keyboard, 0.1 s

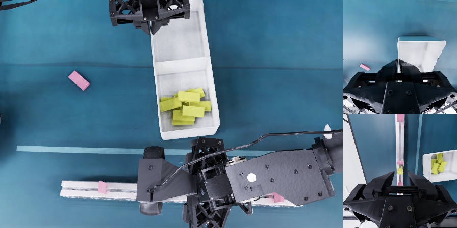R 28 687 56, -28 96 2, 5 -1 100, 43. L -49 736 395, 0 100 0, 99 0 11, 2. Camera 798, -1 96 27, 100 1 0

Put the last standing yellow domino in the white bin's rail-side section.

R> f2 L> x2
